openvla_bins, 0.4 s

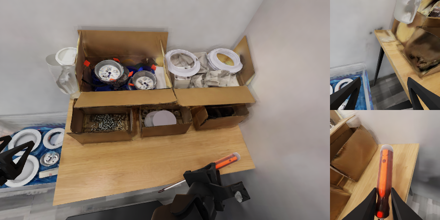R 140 170 426, 56 -30 77, 46 89 1, 22. L -388 86 390, 23 -56 80, 97 16 -16, 73. Camera 503, 14 -49 -86

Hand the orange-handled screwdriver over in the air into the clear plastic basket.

108 126 115 152 126 76 0 165 135 105 116 178 156 147
